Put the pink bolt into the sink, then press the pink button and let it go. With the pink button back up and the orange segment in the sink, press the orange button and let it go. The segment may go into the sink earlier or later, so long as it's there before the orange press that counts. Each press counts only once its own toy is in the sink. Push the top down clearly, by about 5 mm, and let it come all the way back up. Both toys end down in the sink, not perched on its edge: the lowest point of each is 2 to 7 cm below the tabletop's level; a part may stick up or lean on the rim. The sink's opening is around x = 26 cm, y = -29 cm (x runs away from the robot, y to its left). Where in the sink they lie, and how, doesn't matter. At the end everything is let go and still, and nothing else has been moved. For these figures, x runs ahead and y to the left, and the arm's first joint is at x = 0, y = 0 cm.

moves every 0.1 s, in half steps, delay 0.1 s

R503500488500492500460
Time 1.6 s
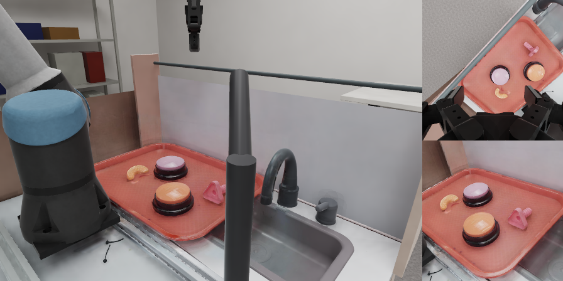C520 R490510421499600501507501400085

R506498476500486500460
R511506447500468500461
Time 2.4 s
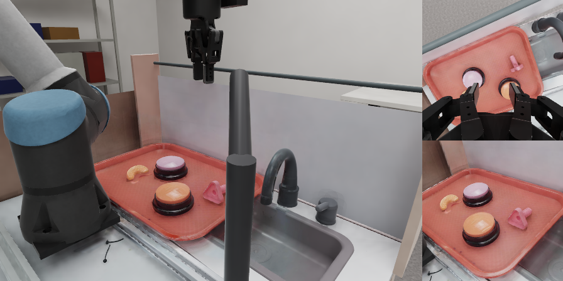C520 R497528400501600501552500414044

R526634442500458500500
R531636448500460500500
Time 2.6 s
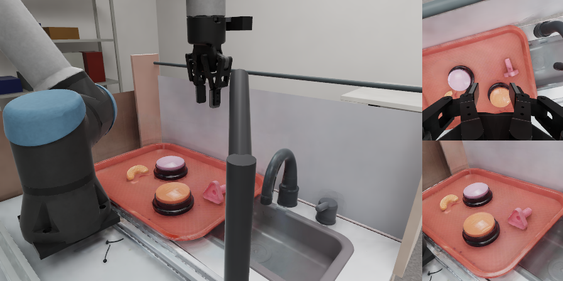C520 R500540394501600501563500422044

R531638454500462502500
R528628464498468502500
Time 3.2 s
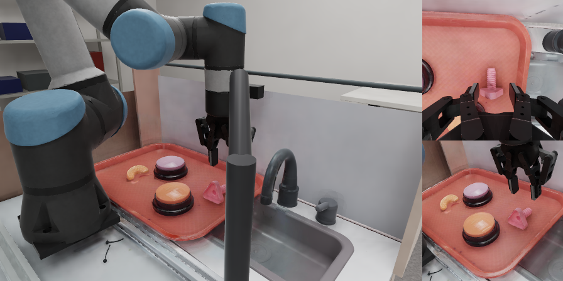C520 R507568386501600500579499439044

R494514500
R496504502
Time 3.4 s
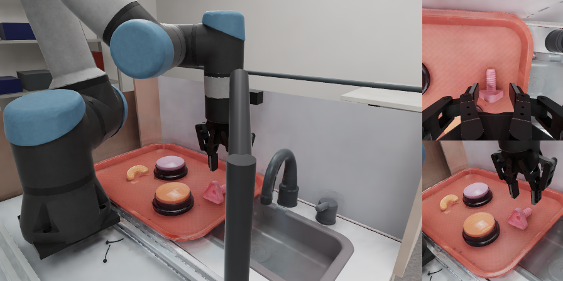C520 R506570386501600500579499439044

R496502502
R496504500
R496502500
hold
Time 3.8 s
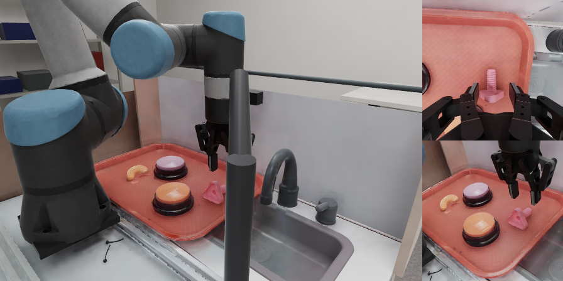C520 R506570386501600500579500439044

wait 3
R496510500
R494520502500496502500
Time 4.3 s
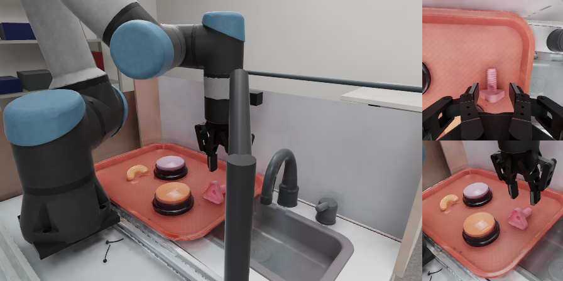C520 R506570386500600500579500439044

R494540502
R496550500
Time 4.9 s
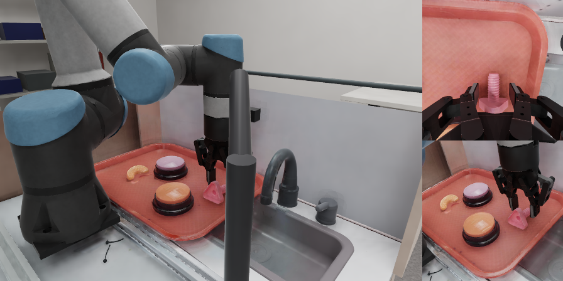C520 R505580387500600500580500440044

R500514498
R498508500
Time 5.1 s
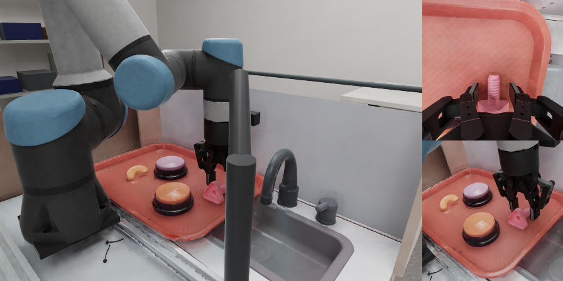C520 R505582386500600500580500440044

hold
hold
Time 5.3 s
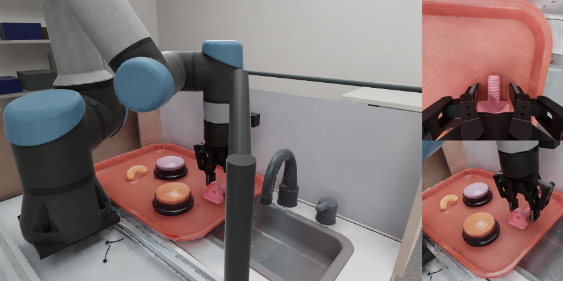C520 R505582387500600500580500440044

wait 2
R500500500500500500460
R500500500500500500460
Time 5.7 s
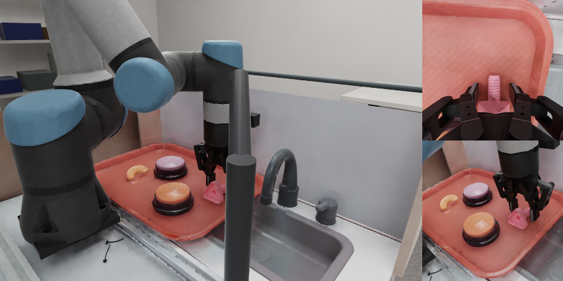C520 R505582387500600500580500440042

R500498500500500500460
R500498500500500500474
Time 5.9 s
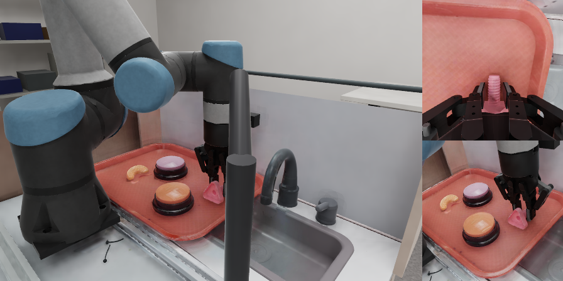C520 R505582387500600500580500440016

R500498500500500500484
R502498498500500500484
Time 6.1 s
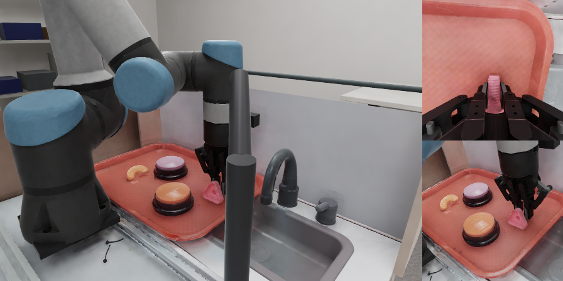C520 R505582387499600500580500440016

R502486498500500500484
R500474498
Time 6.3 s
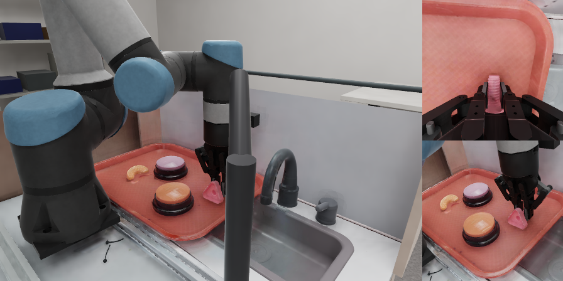C520 R505581386499600500580501440016

R503454490
R503442478
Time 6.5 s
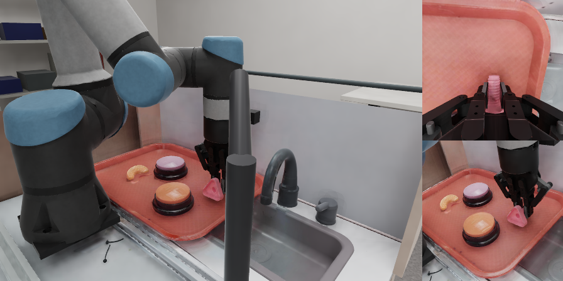C520 R505578386499600500580501440016

R510448439
R514462407502500498490
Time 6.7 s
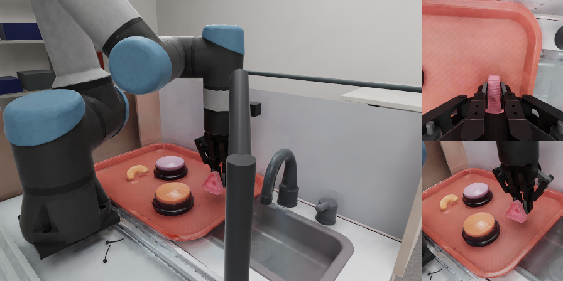C520 R505573383499600500580501440016

R526484373
R533492366502498500490
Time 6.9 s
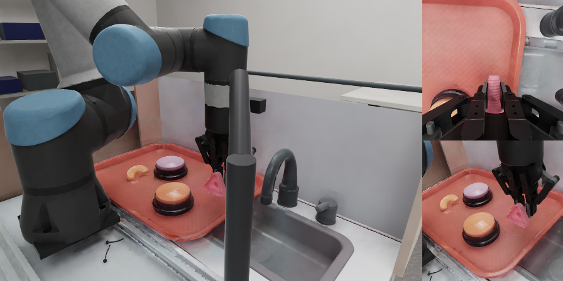C520 R507571372500600501580501440016

R553504367502496500490
R568508374504494500490
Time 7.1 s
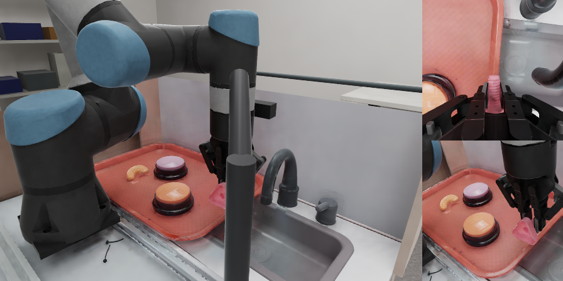C520 R511571360499600501581501441016

R595518400504494500490
R611524423504494502490
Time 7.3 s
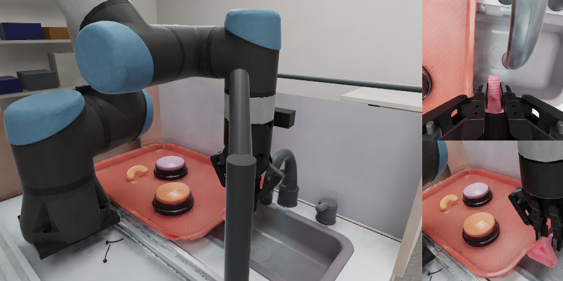C520 R518572349499600503582502443016

R605534457
R586538475
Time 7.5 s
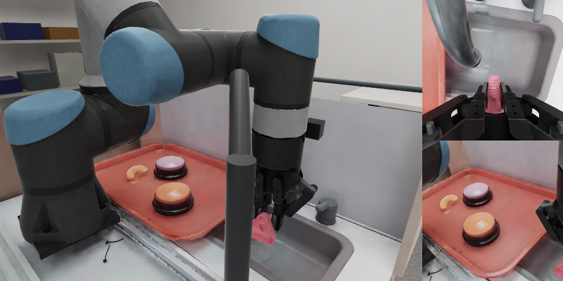C520 R529575344498600504583503444016

R547540493
R522536499
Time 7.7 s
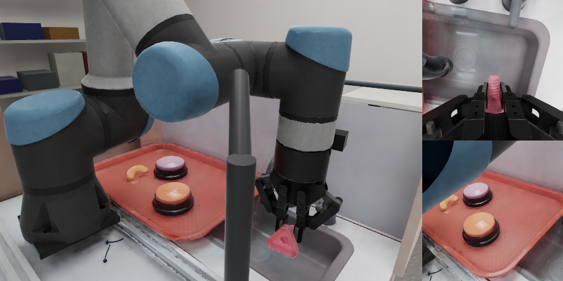C520 R534578343498600504583503444016

R502522502
R502510502
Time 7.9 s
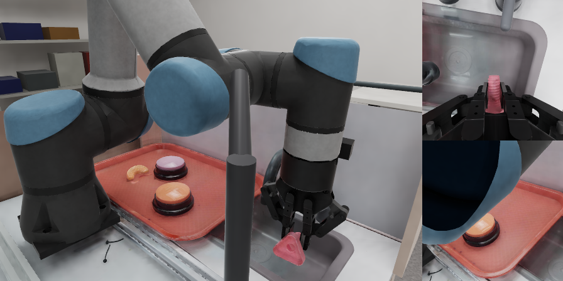C520 R535581343499600503583503444016

hold
hold
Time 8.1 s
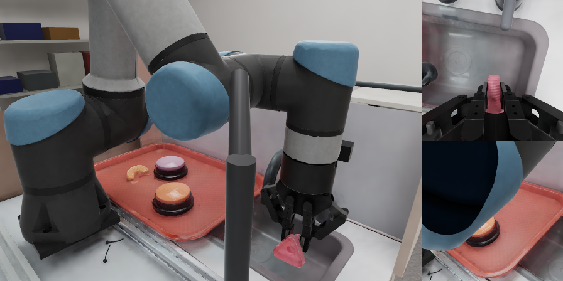C520 R535581343498600504583503444016

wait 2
R500512502
R498524502
R498552504500498500490
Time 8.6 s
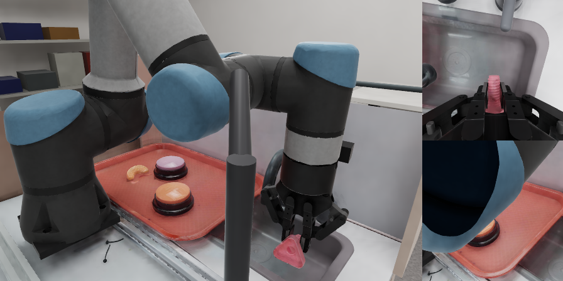C520 R535583343499600504583503444016

R498570504
R498568504
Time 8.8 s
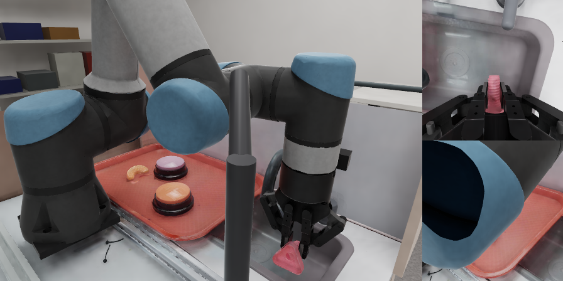C520 R535589344499600503583503445016

R498550504
R498532504
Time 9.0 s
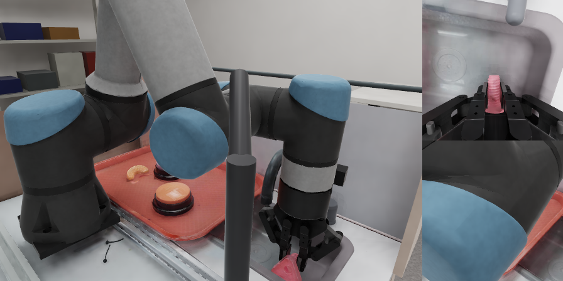C520 R535593344499600503583503445016

R498526504
R498514502
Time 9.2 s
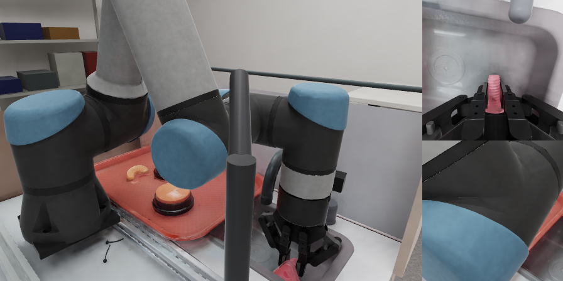C520 R535596344499600504583503445016

R498508500
hold
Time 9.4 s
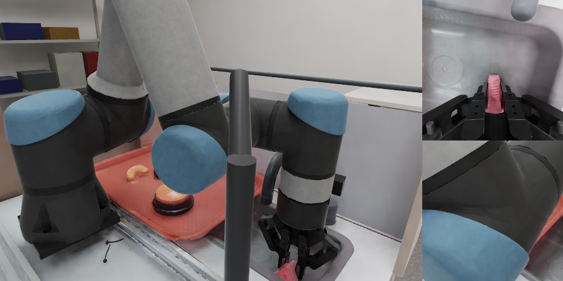C520 R535597344499600504583503445016

hold
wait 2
R498500500502500500514
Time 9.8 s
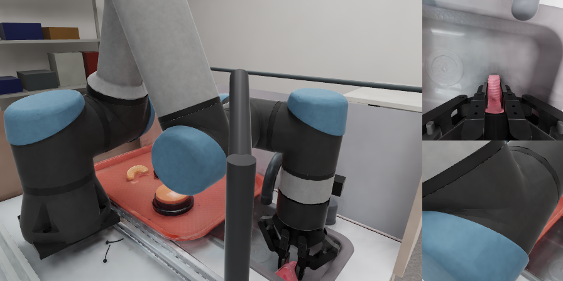C520 R535597344499600504583503445016

R498498500500500500512
R498498500500500500512
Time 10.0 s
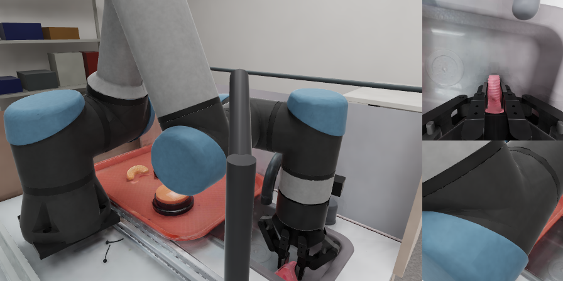C520 R534597344499600504583504445024

hold
R502484500
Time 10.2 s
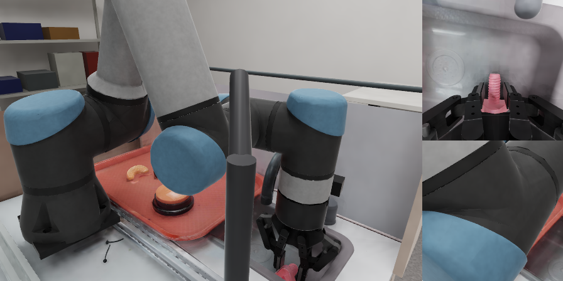C520 R534597344498600504583503445028

R502472500
R496436498502502500500
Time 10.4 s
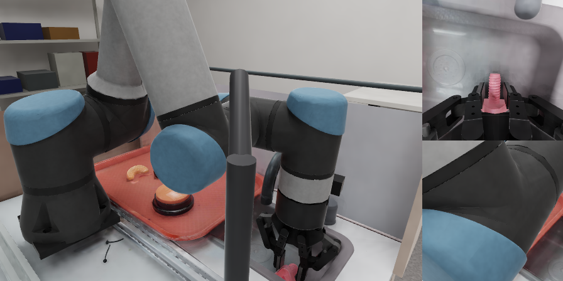C520 R534595344498600504583504445028

R490410495502504500500
R462398504504510502500
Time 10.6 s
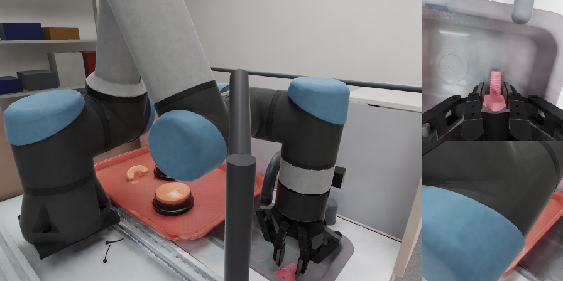C520 R533588344498600505583505444028

R437408514504514504500
R405432544504512502500
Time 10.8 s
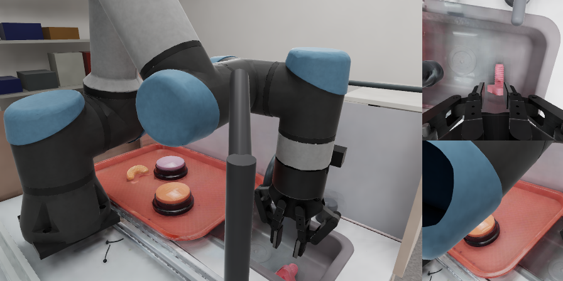C520 R528580345497600506581507441028

R396448565502508500500
R392466593498502498500
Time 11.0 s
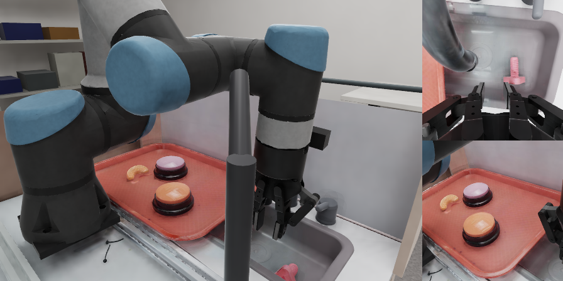C520 R518575351497600507579507439028

R399472602
R406480614496496498500
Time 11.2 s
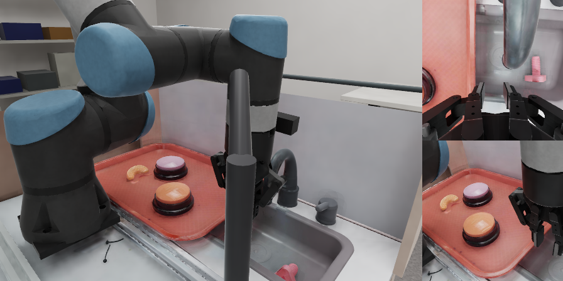C520 R509572360497600506579506439028

R410482616496496498500
R414486621496494498500
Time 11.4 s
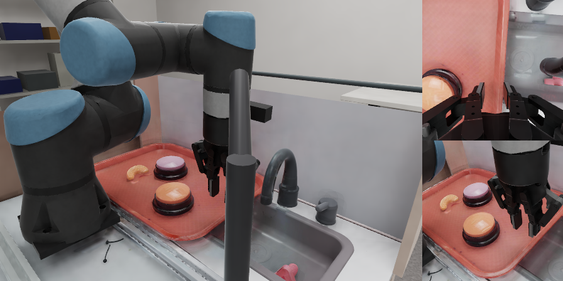C520 R501570370497600506580505440028

R416488623496496498500
R418490625496494498500
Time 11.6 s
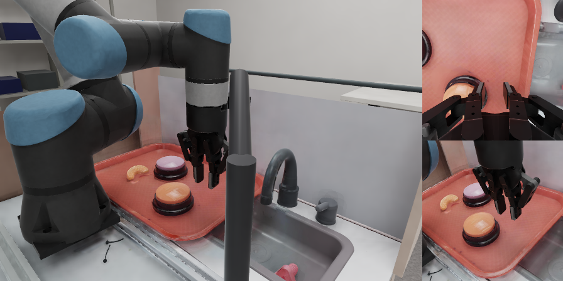C520 R494569381498600504581504441028

R420490625494494498500
R422492621494494498500
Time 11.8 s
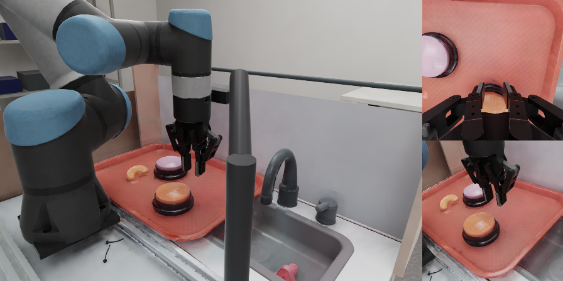C520 R486568392499600503582503442028

R424496619496494498500
R442506594
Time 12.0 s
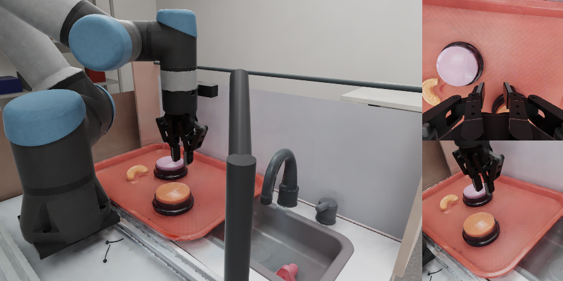C520 R479568403499600501583501444028

R457516571498496498500
R480524535
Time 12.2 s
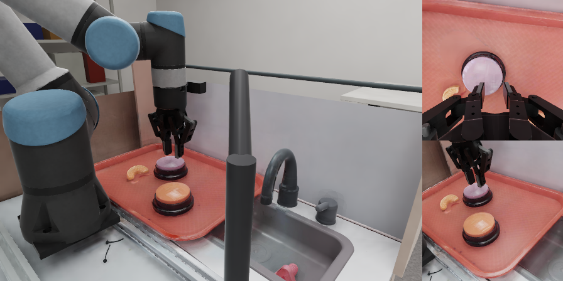C520 R475569410500600501583501445028

R489528517
R498520502
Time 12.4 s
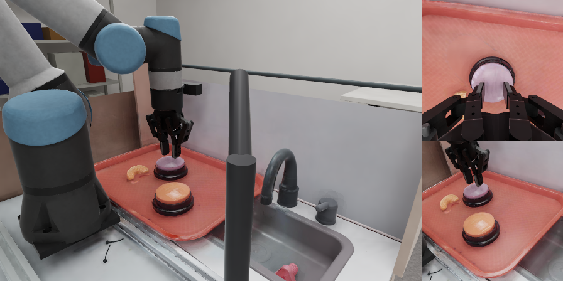C520 R474571412500600501584500445028

R500510500
hold
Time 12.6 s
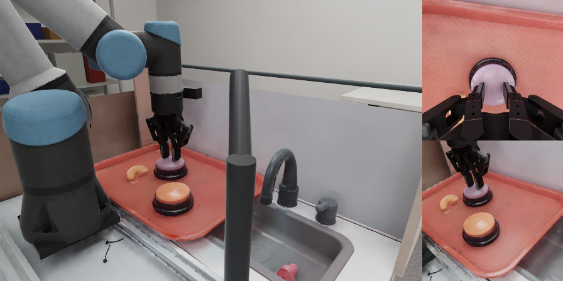C520 R474573412500600501584500445028

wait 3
R500502500
R500504500
R500506500
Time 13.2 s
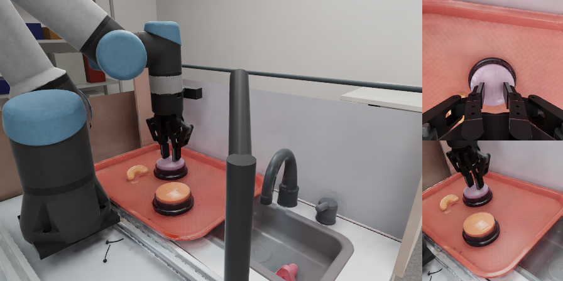C520 R474573412500600501584500445028

R500504500
R500504500
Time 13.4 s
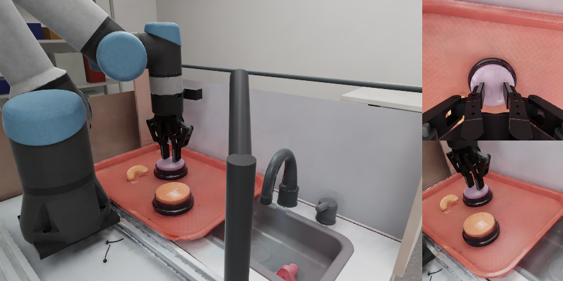C520 R474573412500600501584500445028

R498506500
R498506500
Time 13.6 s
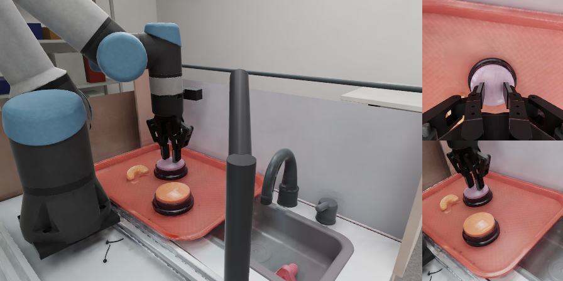C520 R474574412500600501584500445028

R500504500
R500504500
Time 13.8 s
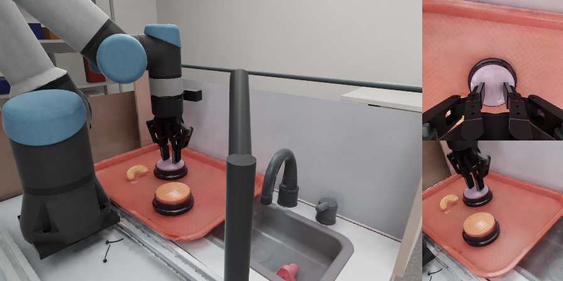C520 R474574412500600501584500445028

hold
R500500500
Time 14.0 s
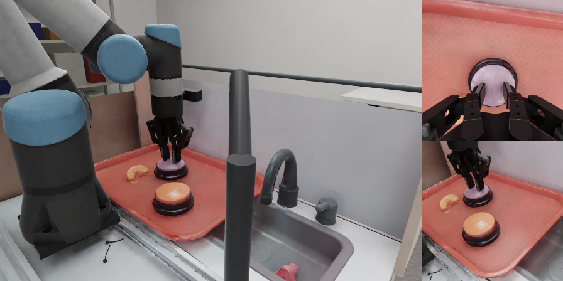C520 R474574412501600501584500445028

hold
hold
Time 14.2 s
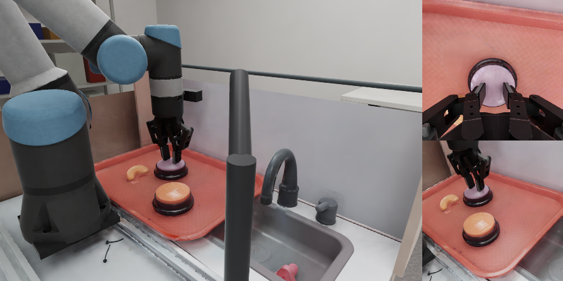C520 R474574412500600501584500445028

hold
hold
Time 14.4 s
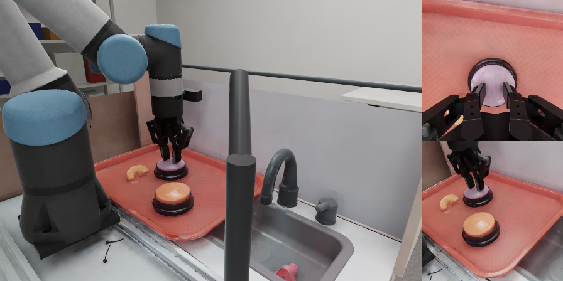C520 R474574412500600501584500445028

R500488500500500500517
R498474500500500500517
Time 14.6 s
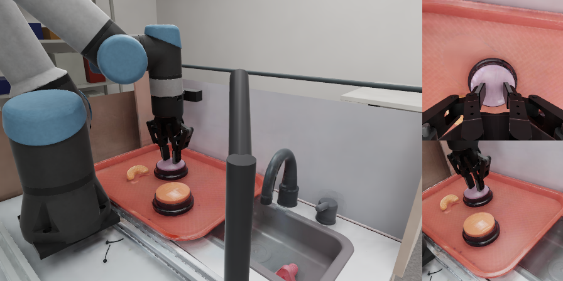C520 R474574412500600501584500445029

R478464499498500500516
R456464497496500500500
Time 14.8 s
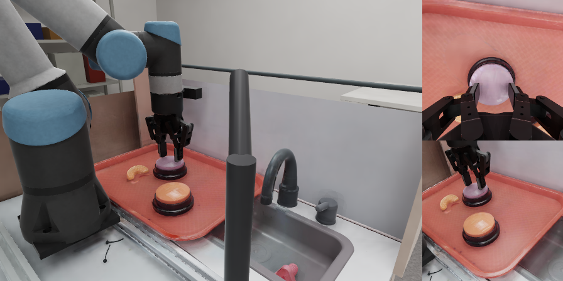C520 R473571412500600500584500445044

R418474495494502502500
R396482493492502503500
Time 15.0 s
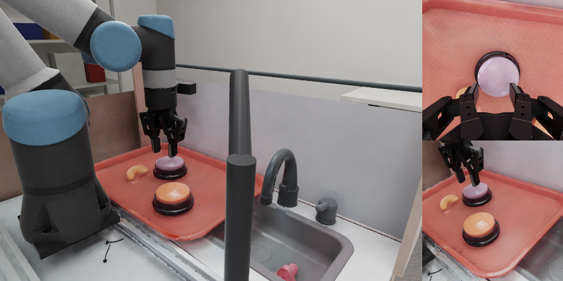C520 R467568412500600498583499445045

R400500494492502503500
R420510495494502502500
